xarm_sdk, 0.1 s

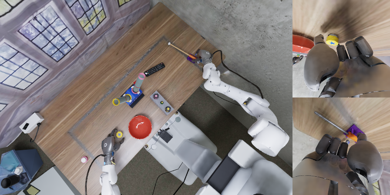R 457 -545 34, 26 1 -97, -16 99 -3, 39, tips -50 -137 237, -47 -186 237, -17 -140 135, 2 -140 134, 18 -144 125. L 479 267 23, -5 -42 -91, 100 -7 -2, 63, tips -68 128 230, -67 203 229, -28 144 137, -6 147 132, 11 152 128. Camera 395 82 1123, 11 -13 -98, -74 -68 0
right.set_servo_cartesian([457.3, -545.2, 34.2, -178.0, 14.8, -170.1])
right.set_gripper_position(352)
right.move_thumb(-50.0, -136.8, 236.9)
right.move_index(-47.0, -186.1, 236.7)
right.move_middle(-16.7, -140.0, 135.4)
right.move_ring(2.3, -140.3, 134.4)
right.move_little(17.9, -144.5, 124.8)
left.set_servo_cartesian([478.8, 266.5, 22.7, -178.9, 25.0, 86.5])
left.set_gripper_position(562)
left.move_thumb(-67.8, 128.4, 229.9)
left.move_index(-66.7, 203.3, 229.4)
left.move_middle(-27.5, 143.7, 136.6)
left.move_ring(-6.1, 147.5, 132.2)
left.move_little(11.2, 151.9, 127.9)

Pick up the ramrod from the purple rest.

right.set_servo_cartesian([463.6, -546.1, 23.9, -177.6, 15.0, -170.0])
right.set_gripper_position(341)
right.move_thumb(-49.9, -137.0, 236.8)
right.move_index(-46.9, -185.8, 236.6)
left.set_servo_cartesian([479.1, 276.9, 49.5, -178.9, 24.7, 86.3])
left.set_gripper_position(584)
left.move_thumb(-67.7, 128.6, 229.9)
left.move_index(-66.6, 203.1, 229.4)
